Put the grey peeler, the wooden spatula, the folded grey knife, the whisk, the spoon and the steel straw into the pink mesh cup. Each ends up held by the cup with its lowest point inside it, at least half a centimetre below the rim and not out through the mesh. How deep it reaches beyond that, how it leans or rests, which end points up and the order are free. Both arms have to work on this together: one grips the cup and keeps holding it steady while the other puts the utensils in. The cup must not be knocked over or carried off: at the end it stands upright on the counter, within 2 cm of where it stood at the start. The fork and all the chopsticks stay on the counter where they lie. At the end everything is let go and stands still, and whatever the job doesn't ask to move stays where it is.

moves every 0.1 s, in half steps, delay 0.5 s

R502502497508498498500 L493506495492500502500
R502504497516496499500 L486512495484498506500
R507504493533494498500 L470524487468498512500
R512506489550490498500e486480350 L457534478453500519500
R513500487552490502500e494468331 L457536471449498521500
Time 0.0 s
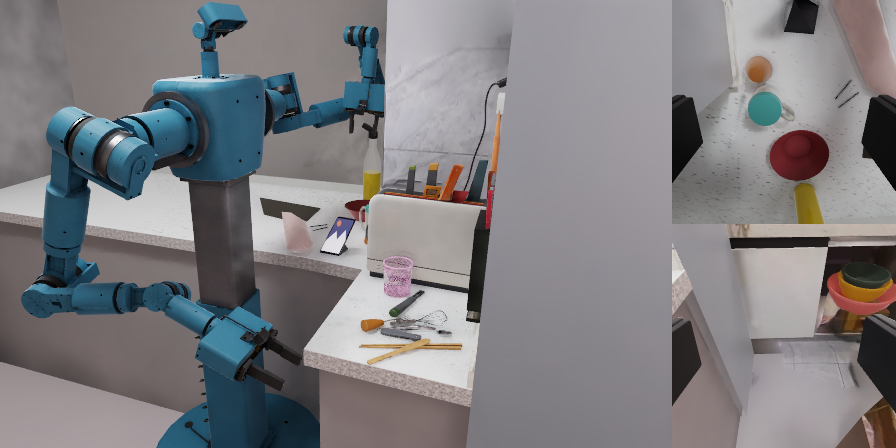C520 R480648451588534468466500406072e342633497 L523575674492600497407494535072e539558724

R512498486552492506500 L459536465448500523500e370572605
R516494491555496511500 L464536461451502522500
R516492491556500517500 L471536461456500521500
R518484498557502522500 L476538457459502518500
R518482502558506525500e557456389 L480538455460502516500
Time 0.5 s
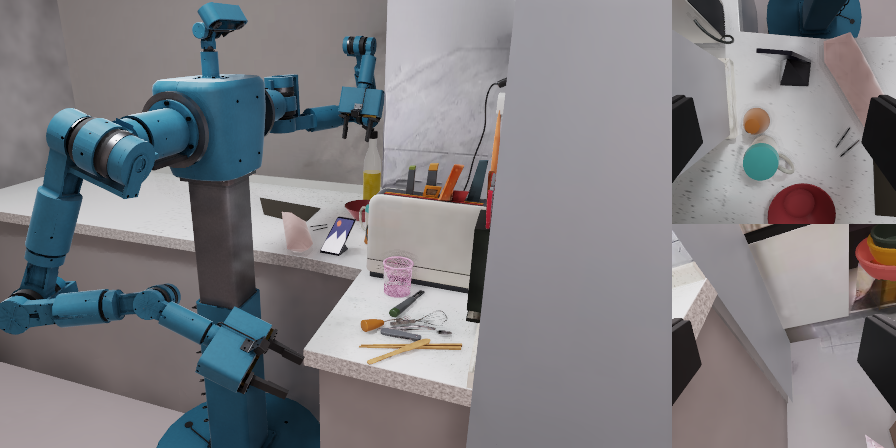C520 R482649449590541484470532410072e341631476 L516580668482592467408496539072e527569736

R522476507556510528500 L482540452458498515500
R521474515552512533500 L485542448458496512500
R527472521548516536500 L485546448459492511500
R528476529546520539500 L485546444457488509500
R537474535540524537500e617514485 L483550440460482509500
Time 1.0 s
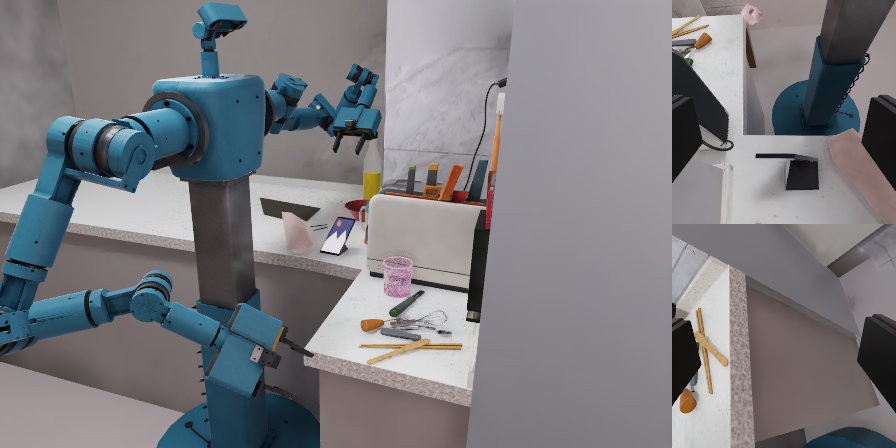C520 R486648449584554510463569438072e348622444 L509586656468565432410501544072e498580757

R539480542536526539500 L483550433460478509500
R543482551532528539500 L479552420460470509468e451586476
R544484552527530538500 L482552410461462507468e430620457
R545490558523534537500 L478552405467456509480
R549494563518536537500 L481550397472450510494
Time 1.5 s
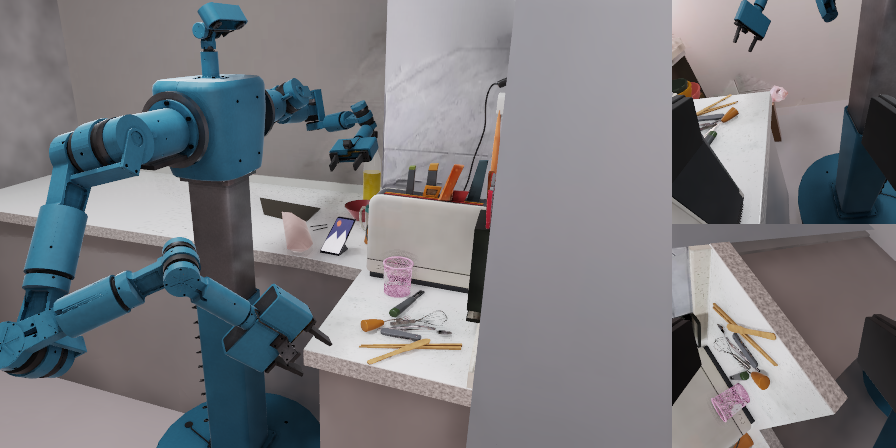C520 R491642455566568532433572485072e371618426 L506595640468527409408513536072e480578765

R551496571514538536500 L491544397480448511500
R553500575511538534500 L498544397488446518500
R554504583509542533500e619500584 L510548400496446519500
R554508588505546535500e615498598 L519550404501448523500
R556512599501550530500 L535554417510448524500
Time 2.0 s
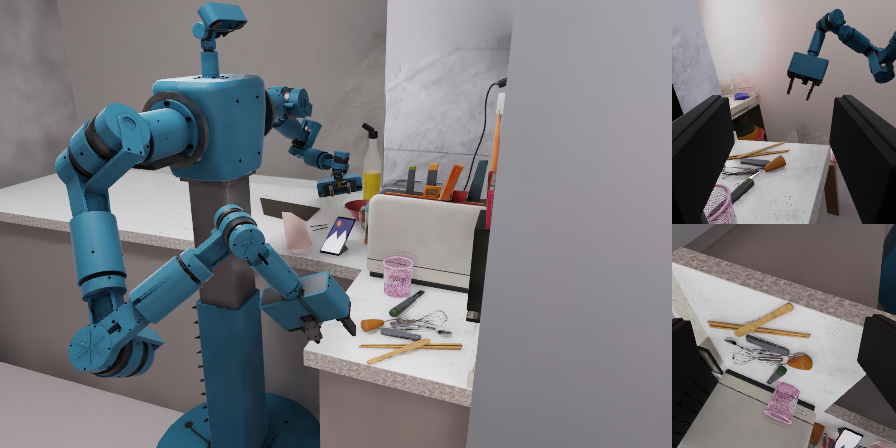C520 R502639471545581537412535531072e408620430 L504609613506486401402516492042e462606752

R552514601498552528500 L547556431515450527500
R548518603495554525500 L556554439518456530500
R547518605493556522500 L568556447522458532500
R542520601491556516500 L576550460525462531500e506522339
R536520600488556514500 L581548470526466532500e530512343
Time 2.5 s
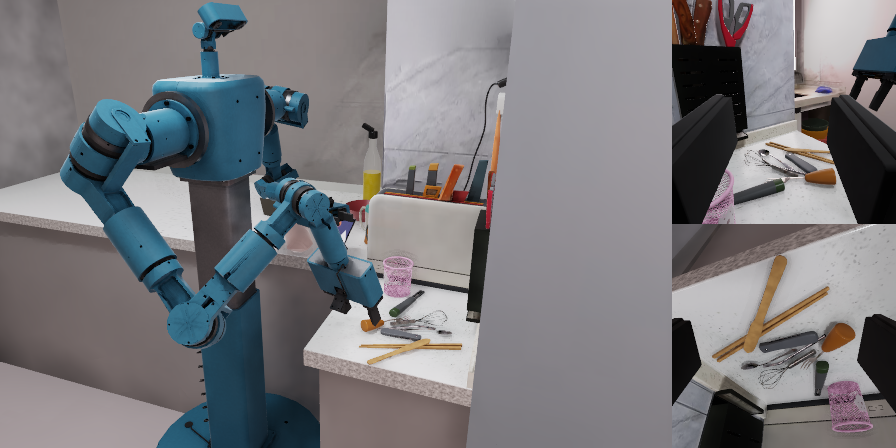C520 R515640490531590530425504566072e438619446 L508621589553484417416502446041e435633721

R522514571490540510500 L566530492516480523500
R511508544493522503500 L548512508507494515500
R506506516497510501500 L525508513505498506500e546508500
R501504503e505494493 L507500505e527506506
R499504497e504494491
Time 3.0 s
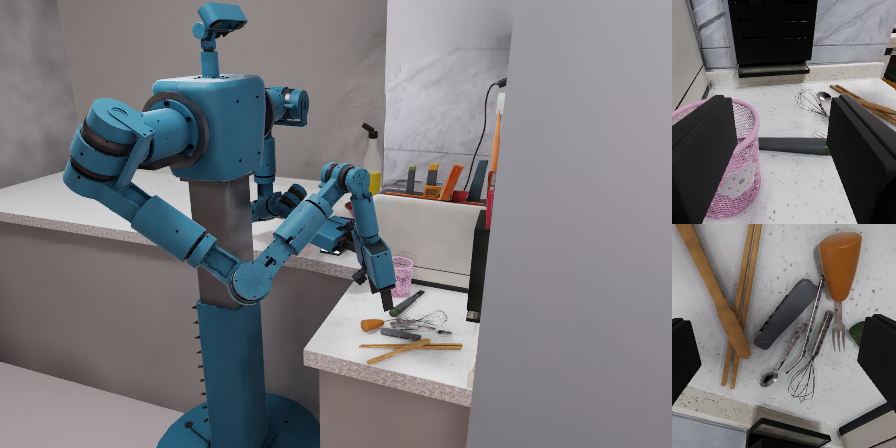C520 R529646519520598509478496597072e459613479 L528639574584525452451499413041e431644678

R502502494 L499502502
R502502497 L501504503
R501504498 L499504504
R499502497
hold
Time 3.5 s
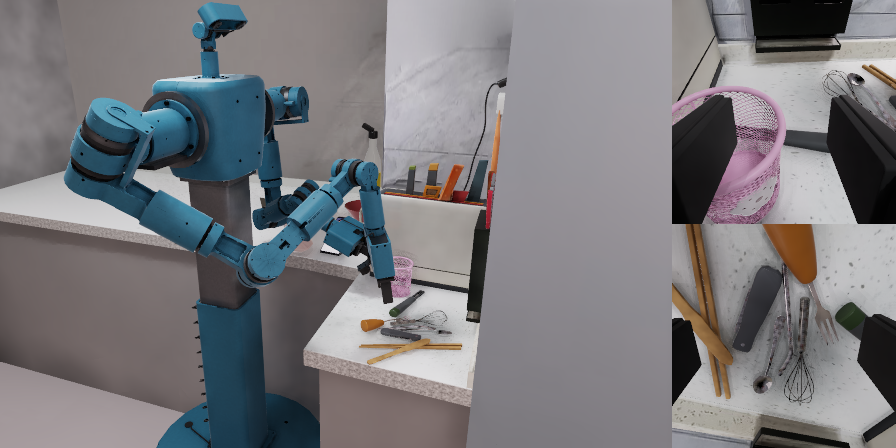C520 R531647528517599503492499600072e464609490 L536643574584536459457499410041e440646667

hold
hold
hold
R505506503499500502495 L505502496500500500495
R509512504499500502495 L511506495498500499495
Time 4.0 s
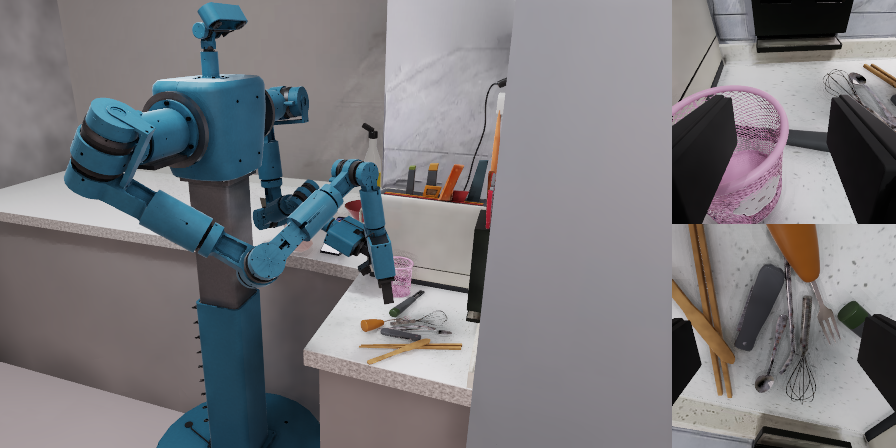C520 R531647527517598502492499600072e464609490 L536643575584536459457500410041e441646667

R520522509500500500494 L522512493496500495494e534506514
R530530513499500502494e514478497 L530518489496500492494e540506515
R535536517499502504494e521470502 L530518489498500492494
R540538515499502502494 L528522490499500494494
R535536517499500502494 L520520492
R530532516501500503494 L513518495
R522522510499500502494 L509512497500500500495
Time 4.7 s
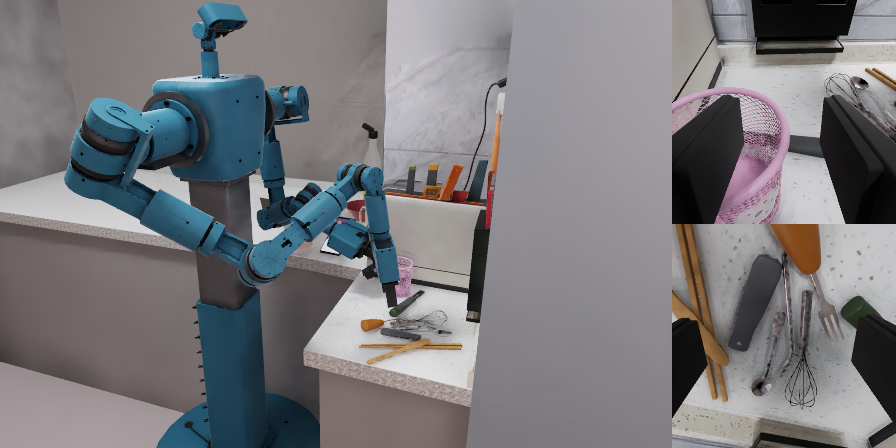C520 R535651529516599502493499600066e465608491 L539645573585533459457498410033e444647668

R513514506499500502494e513478502 L506508499500500500495
R506506502500500500494e510484492 L501504498500500500494
R502500494498500499494 L500500500500500500494
R500500500500500500494 L500500500500500500494
R500500500500500500494 L500500500500500500494
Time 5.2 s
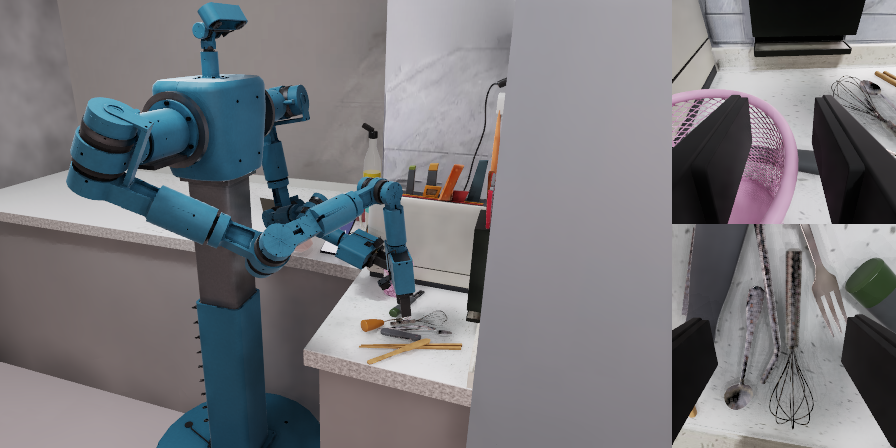C520 R544661533514599502494499600056e469601496 L545650571586529458457499410026e448647669

R500500500500500500494 L500500500500500500494
R500500500500500500494 L500500500500500500495
R500500500500500500494 L500500500500500500495
R500500500500500500494 L500500500500500500495
R500500500500500500494 L500500500500500500495
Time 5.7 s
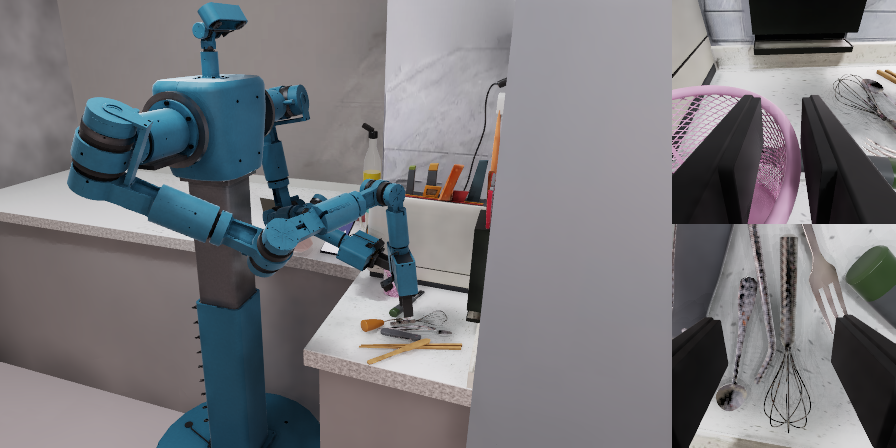C520 R545662534514599502493499600047e471599496 L546650571586529458457499410016e449647669

R500500500500500500494 L500500500500500500495
R500500500500500500494 L500500500500500500495
R500500500500500500494 L500500500500500500507
R500500500500500500494
R500500500500500500494
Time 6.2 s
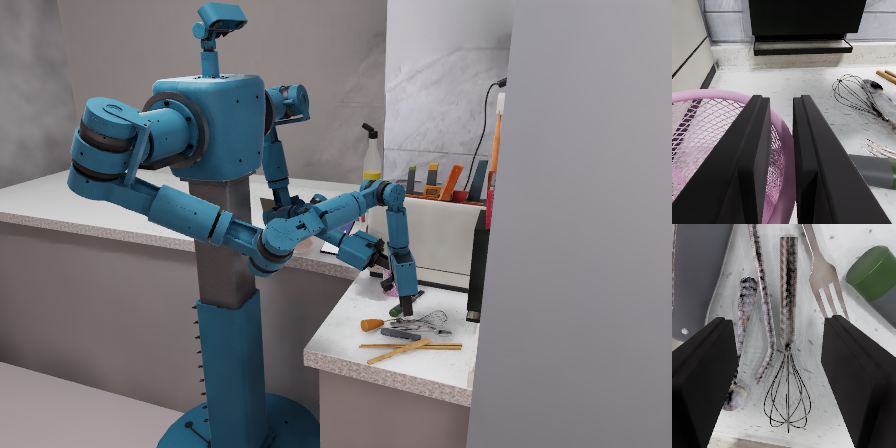C520 R545662534514599502493499600037e471599496 L546650571586529458457499410009e449647669

R500500500500500500495
hold
hold
hold
R501508503497500501500
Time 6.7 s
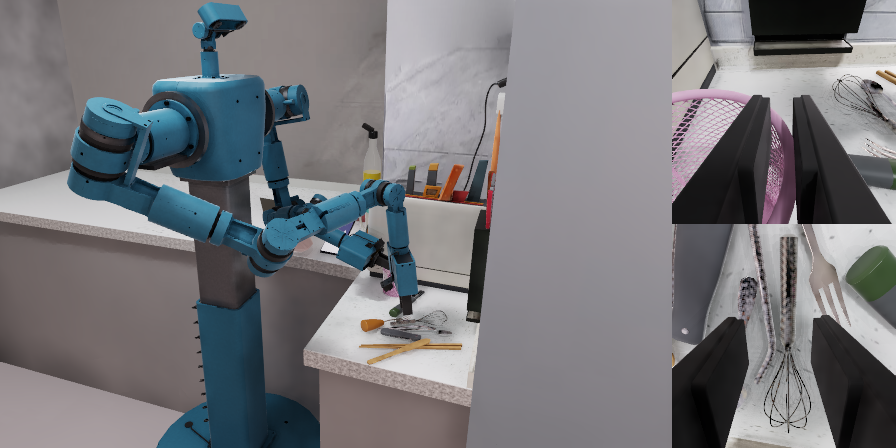C520 R545662534514599502493499600028e471599496 L546650571586529458457499410009e449647669

R501516506
R500524507494500501500
R499532509491500499500
R500530510493500500500
R498528506494500501500e504490512
R499520502e503494499
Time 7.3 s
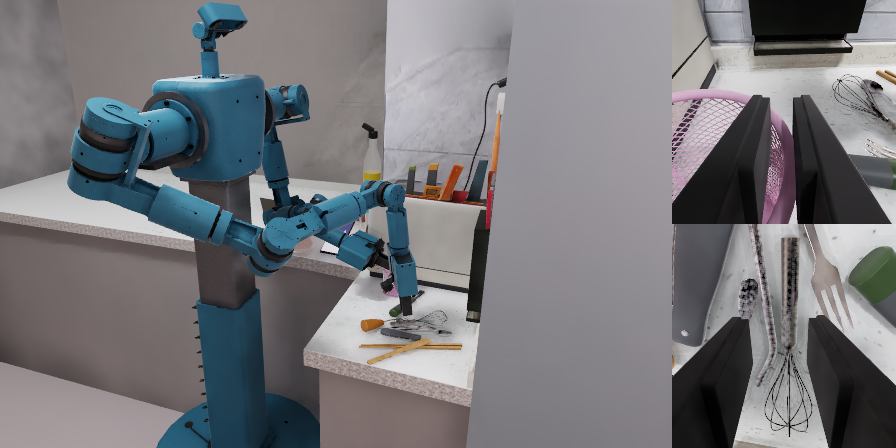C520 R546663534514599501493500600025e471599497 L546650571586529458457499410009e449647669

R500512500
R499508497
R499506497
R501504498
R500504500
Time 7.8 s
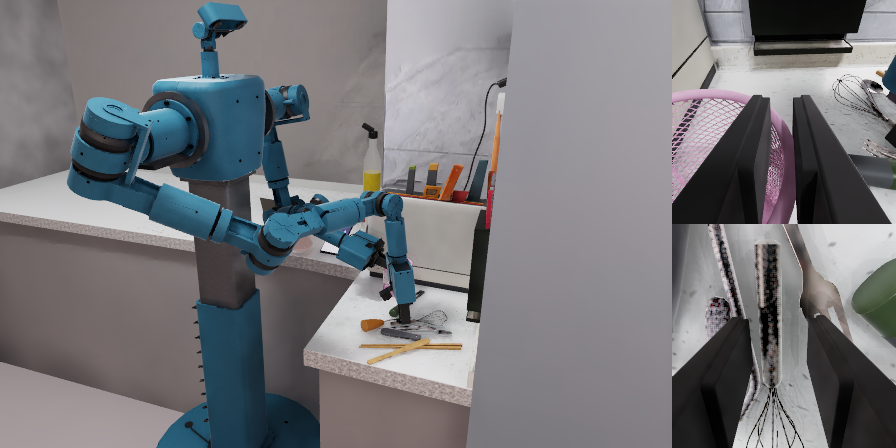C520 R545671537514599495493506600025e470598502 L546650571586529458457499410009e449647669

R500504500500500500495e504494491
R498502499500500500495e504494491
R501502496500500500493
R495506494499500502493
R498500496499500502493
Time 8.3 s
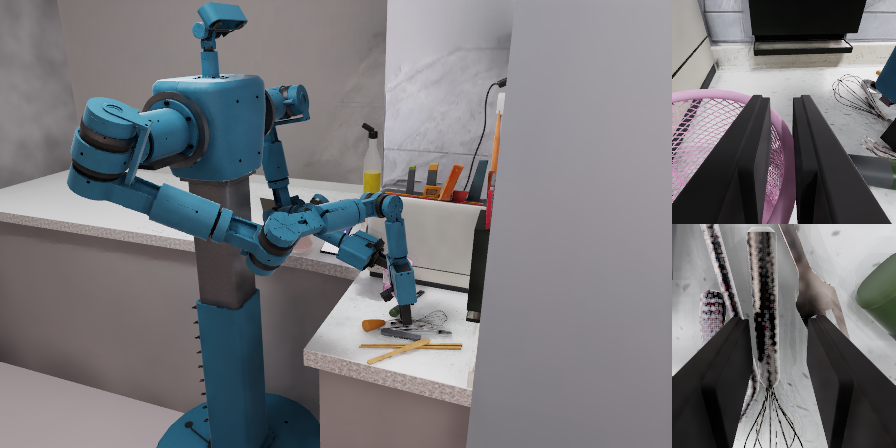C520 R546671537515599495493506600024e471598502 L546650571586529458457499410009e449647669

R497502493497502501494
R498500499500500500494
R500502500500500500495
R501500498500500500495
R498500499500500500495
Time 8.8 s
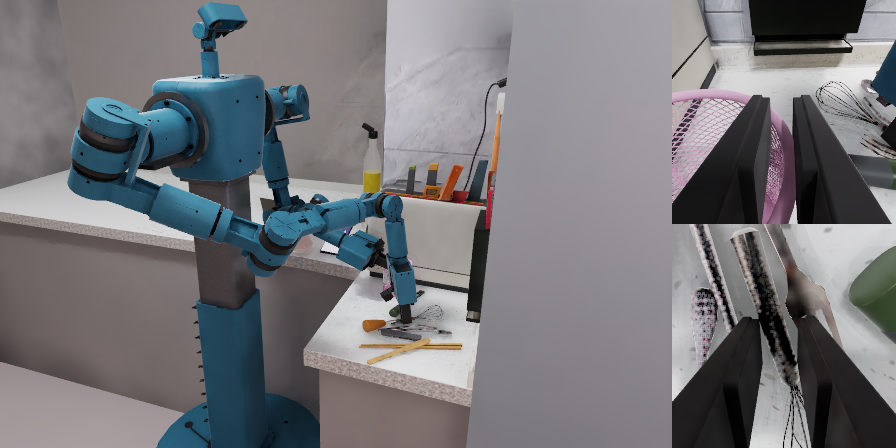C520 R546671537515599496493506600016e471597501 L546650571586529458457499410009e449647669

R498500499500502500495
R500500500500500500495
R500500500500500500495
R500500500500500500495
R500500500500500500506
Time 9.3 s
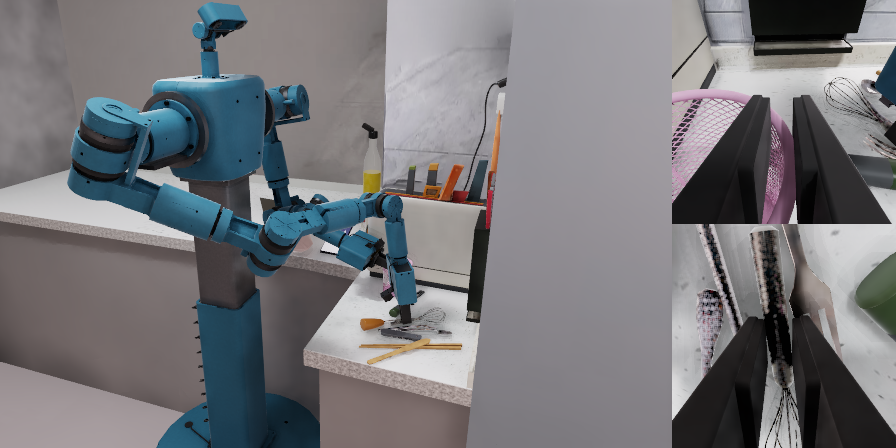C520 R546671537515599495493506600010e471597501 L546650571586529458457499410009e449647669

hold
hold
hold
R500494500
R500490500
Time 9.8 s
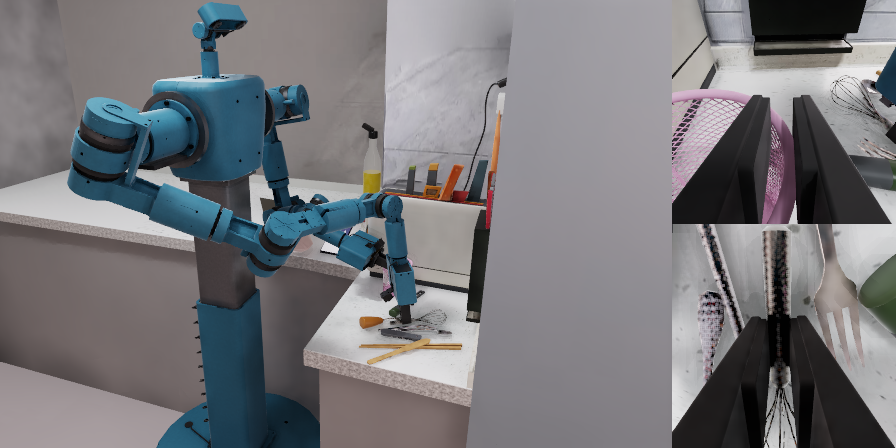C520 R546671537515599495493506600009e471597501 L546650571586529458457499410009e449647669

R501472503502502501500
R501454506503504502500
R503444514515512503500
R503440521524522504500
R506446523533530508500
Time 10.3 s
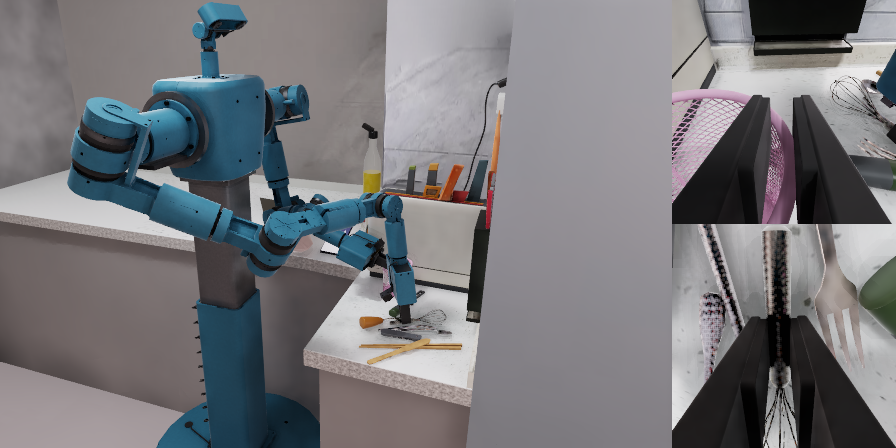C520 R546671537514599494493507600009e471597501 L546650571586529458457499410009e449647669

R508452527541538511500
R507454529544542511500
R506456531544544511500
R504458529544544511500e488520453
R505458528544544511500e483528454
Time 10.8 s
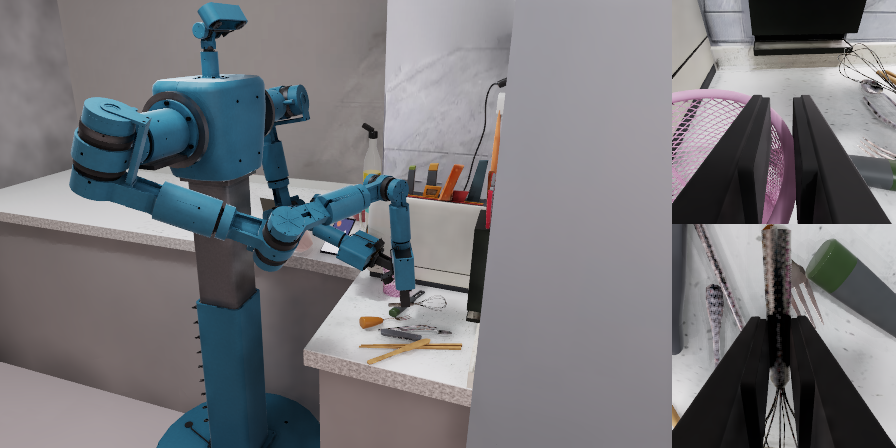C520 R545659540510599507507492599009e474594497 L546650571586529458457499410009e449647669

R507460525543544515500
R505458528545544516500
R505458528545544519500
R505460528546542522500
R504458529546540524500
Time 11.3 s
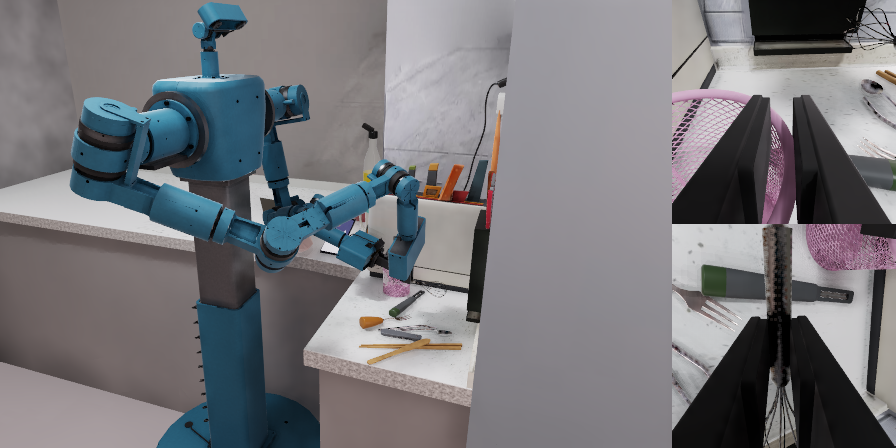C520 R547646549510590543548457577009e472596488 L546650571586529458457499410009e449647669

R502458528545538526500e469538489
R504458527545534526500e471534490
R505462525547532527500
R505460528546530529500
R502458528546528529500
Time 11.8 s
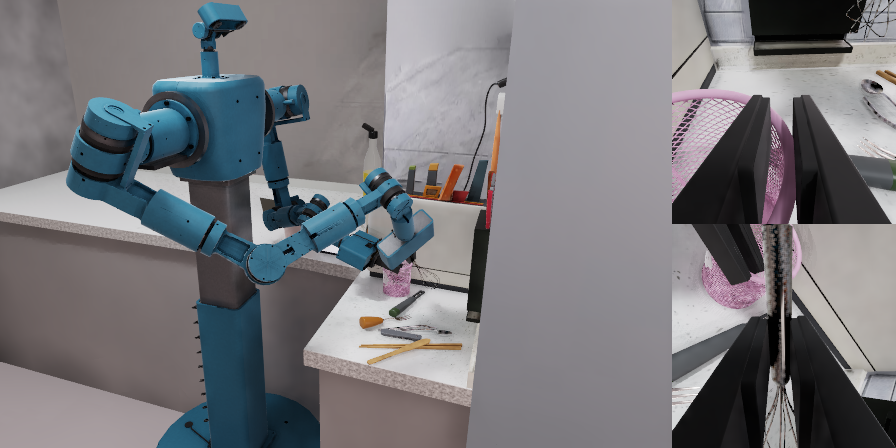C520 R549634557521567572580447527009e465607483 L546650571586529458457499410009e449647669

R502458528547526527500e463536511
R504460529545524526500e463534508
R498476535537518520500
R492486543532514517500
R486504549522506510500
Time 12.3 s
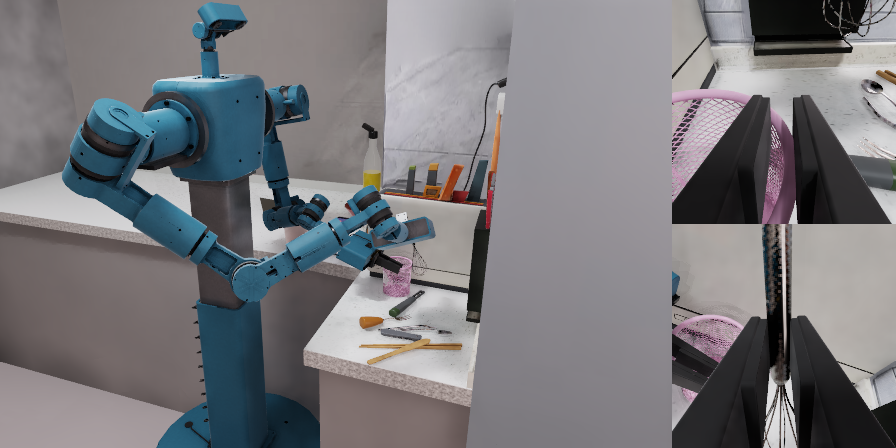C520 R551622564533538587593470478009e456618485 L546650571586529458457499410009e449647669

R480518554512498503500e487508505
R485518540505498503500e496502485
R489518524
R494506513
Re501500491
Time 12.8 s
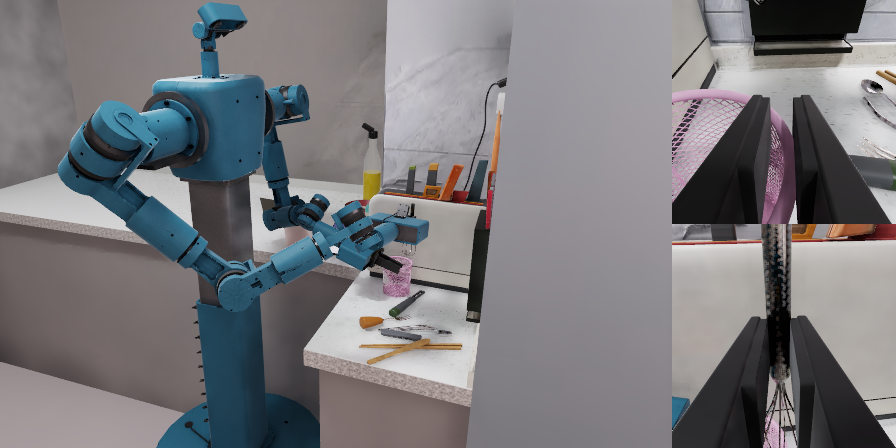C520 R551615575544513589590502456009e447626492 L546650571586529458457499410009e449647669

hold
hold
hold
hold
R502506501
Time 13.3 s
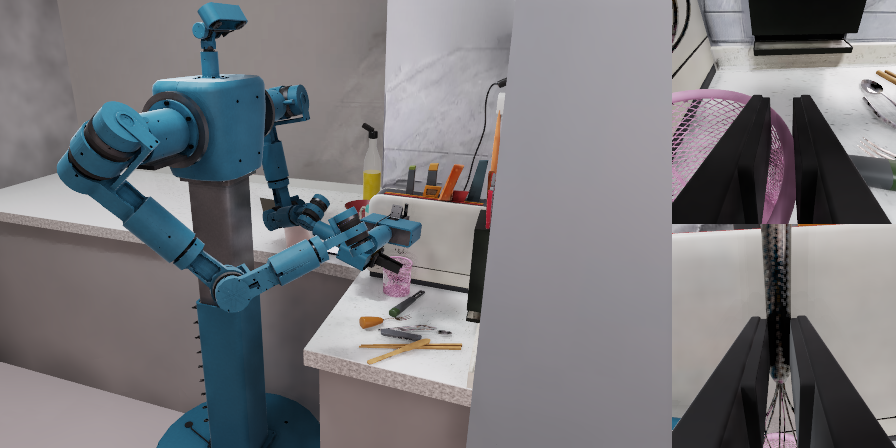C520 R548618583543510590590505457009e445627493 L546650571586529458457499410009e449647669

R504512501499500502500
R506524502497500505500
R506536502495500504500e511490476
R507544505495500504500e513488475
R508554503495500507500
R508550506497500508500
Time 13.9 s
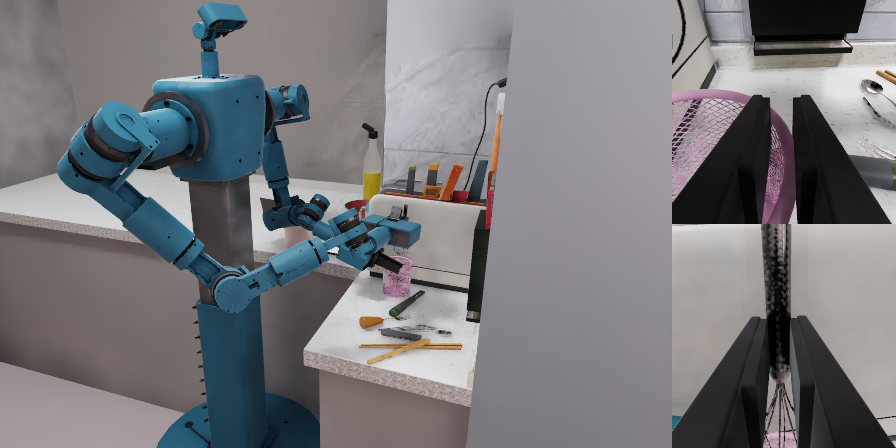C520 R548619583543510590590506457009e446627492 L546650571586529458457499410009e449647669

R510544507497500508500
R509534504496500509500e518484491
R509524504496500509500e522480486
R507516500497500505500
R504510501499500504500
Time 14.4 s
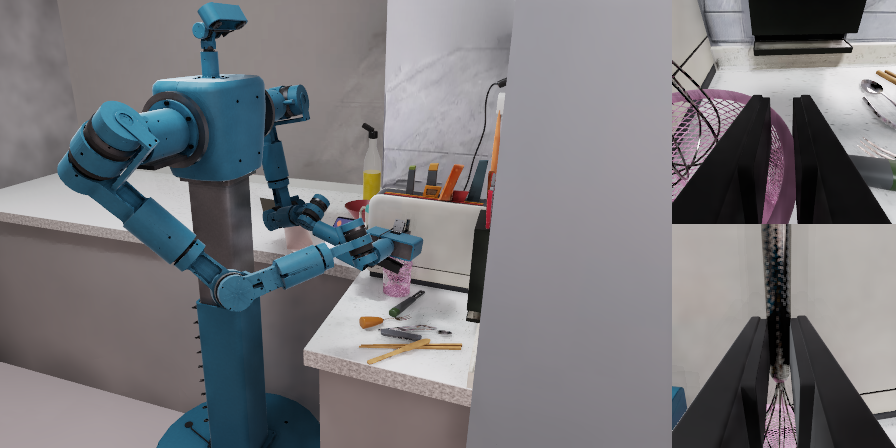C520 R550631584542516589589509456009e448625490 L546650571586529458457499410009e449647669

R502504501499500502514
R502500501500500500509e506494492
Re506494492
hold
hold
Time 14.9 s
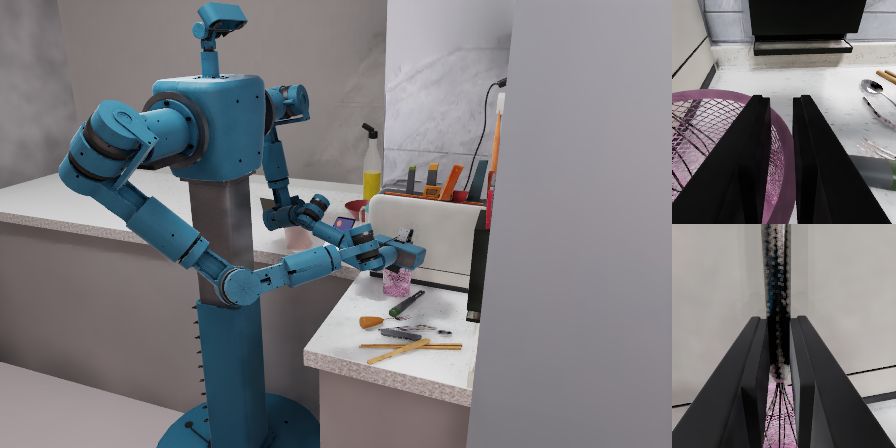C520 R552638585541521589589514456009e451622490 L546650571586529458457499410009e449647669

hold
hold
hold
hold
hold
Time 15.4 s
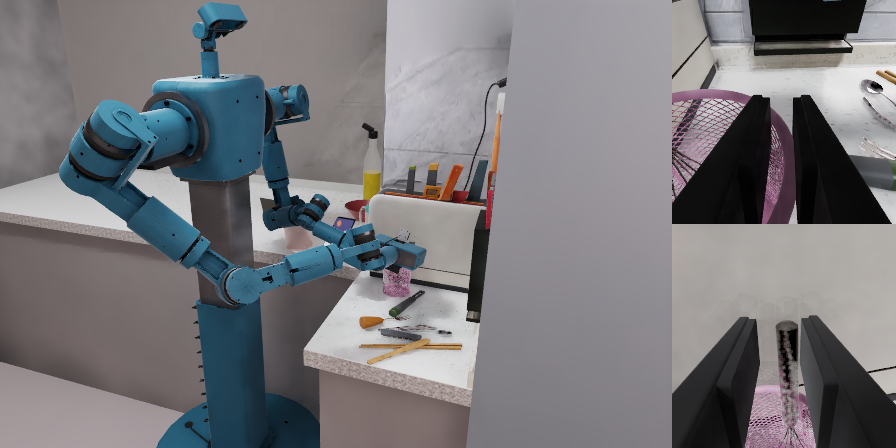C520 R552638585540521589589515456018e452622488 L546650571586529458457499410009e449647669

hold
R497496491
R491492484
R485488465494500498509
R481484450489502495509e488502433
R478488434480492484500
R475494423469480474500
R480494416462468467500
R481500412455460460500
R484498409453456456500
R482500413452452457500
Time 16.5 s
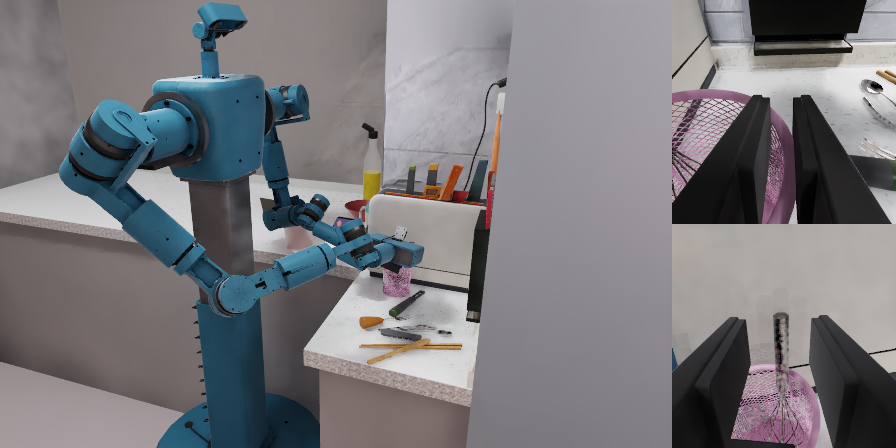C520 R549635577540525588590508456027e451621478 L546650571586529458457499410009e449647669

R485502412452450457500e532446471
R484504414452446457500e528452483
R484512421452442460500
R484520424451440462500
R484530424450438466500
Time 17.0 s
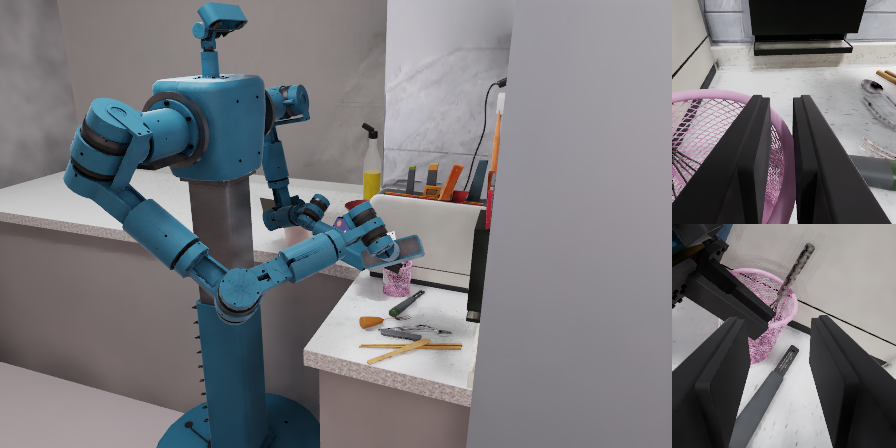C520 R542635554522549584593463497027e457610461 L546650571586529458457499410009e449647669

R485534427451434469500e522478517
R485534429453432473500e515492525
R484534435456432475500
R484536431457434478500
R484536428458436481500
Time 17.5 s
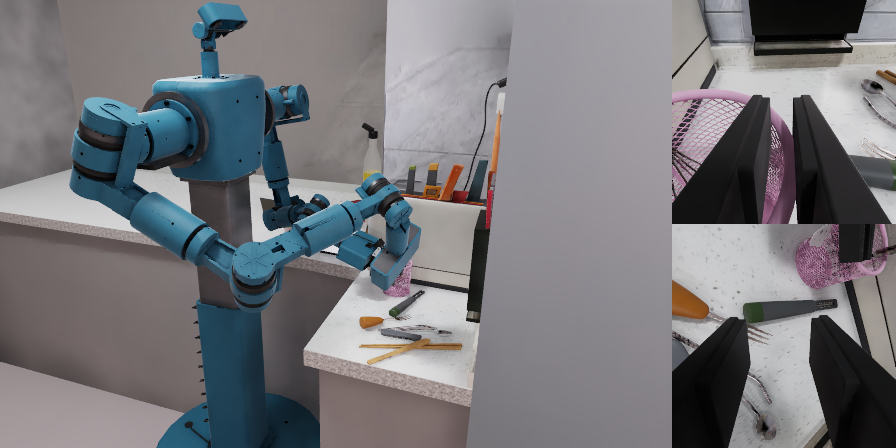C520 R536640532506579561554446565027e465596456 L546650571586529458457499410009e449647669

R486538435464444485500e487530505
R489544439471452490500e479544510
R491548460482470498500
R494546469489484502500
R499534480496492502500
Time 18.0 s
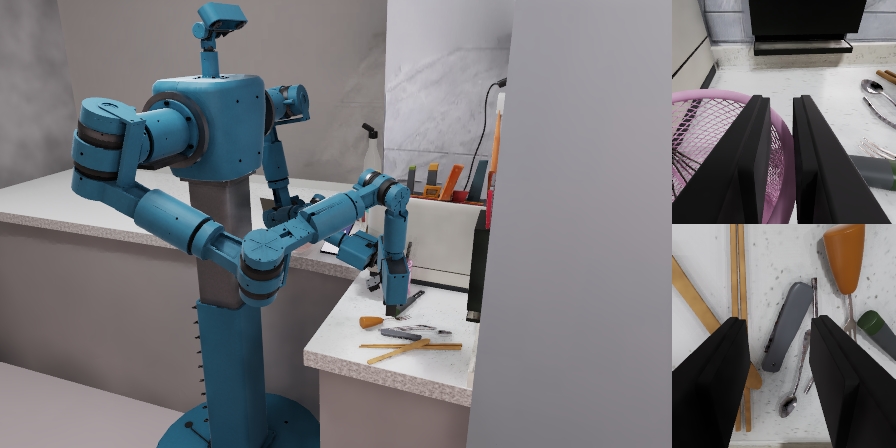C520 R532650512501598522486479597027e468591458 L546650571586529458457499410009e449647669

R501522488e488528514
R501510496e490526515
R498504506
hold
hold
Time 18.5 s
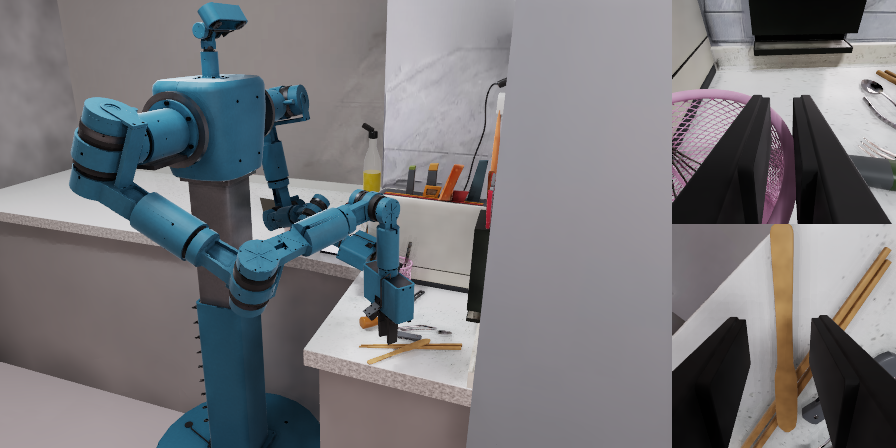C520 R530661499504600502454500589027e465597458 L546650571586529458457499410009e449647669

hold
R499508502
R499514504
R499522509
R499528512500498500500e491526523
R499528509e490528525
R498528511500498500500
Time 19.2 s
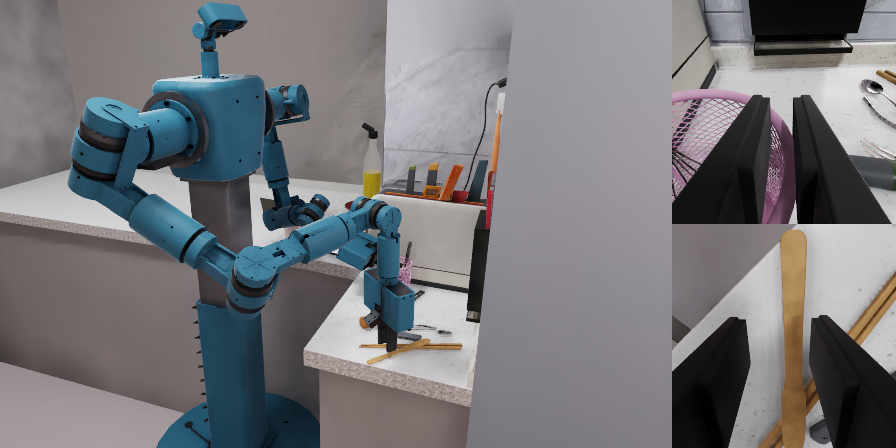C520 R530664497503600502454499589027e463601460 L546650571586529458457499410009e449647669

R499520504
R497512501
R498508499
R500506500
R500504500e495512511
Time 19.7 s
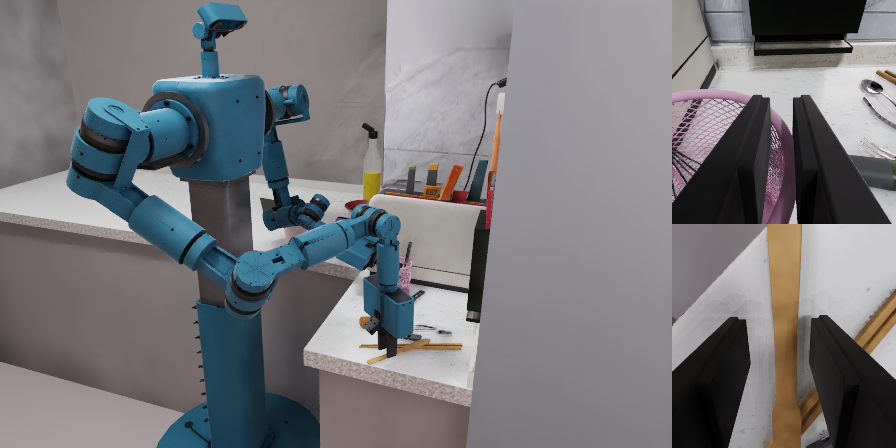C520 R530669499503600502453500588027e462604464 L546650571586529458457499410009e449647669

R500504500e494512513
R501504503502500501495
R500502500500500500495
R500500500500500500493
R500500500500500500493
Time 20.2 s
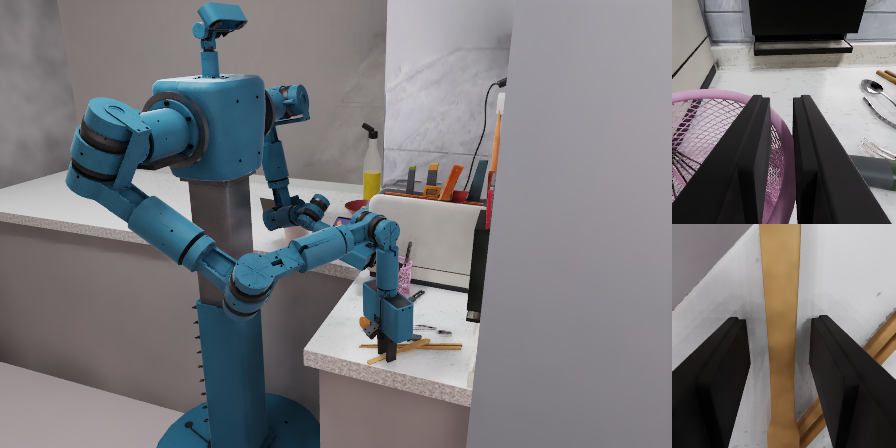C520 R530673500504600502452500588027e461606465 L546650571586529458457499410009e449647669

R500500500500500500493
R500500500500500500493
R500500500500500500493
R500500500500500500494
R500500500500500500495
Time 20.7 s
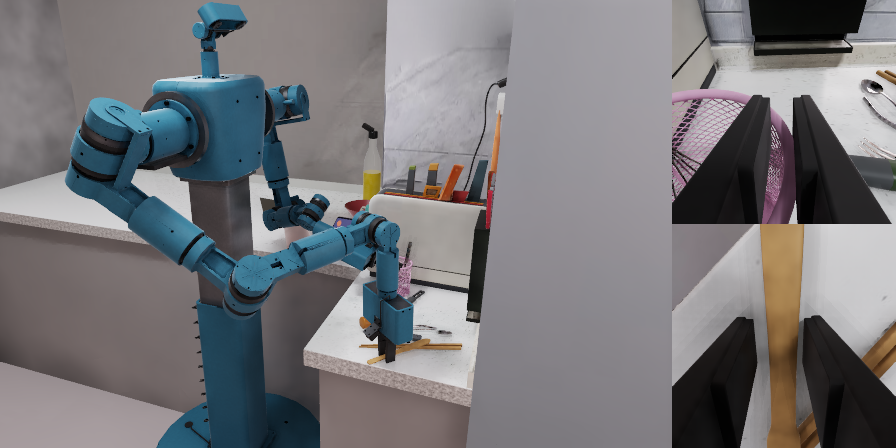C520 R530673500503600502452500588020e461607466 L546650571586529458457499410009e449647669

R500500500500500500495
R500500500500500500495
R500500500500500500506
hold
hold
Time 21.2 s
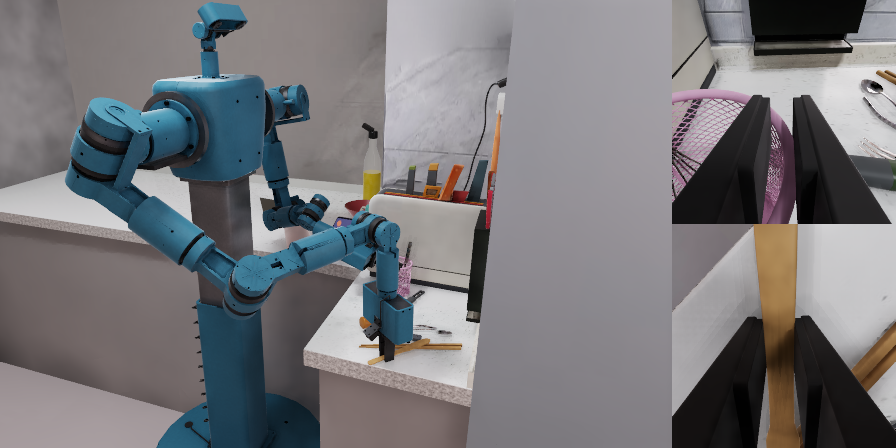C520 R530673500503600502452500588012e461607466 L546650571586529458457499410009e449647669

hold
R500494500
R500488500
R499468494
R498450489
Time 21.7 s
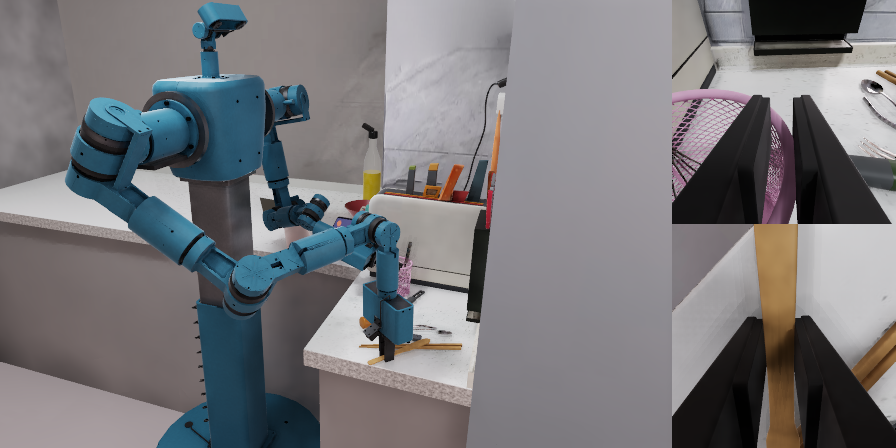C520 R530673500503600502452500588012e461607466 L546650571586529458457499410009e449647669

R505434493504508498500
R506426502508516496500e504498501
R514432529517532500500e510500524
R521440558528548505500
R524448575536558510500
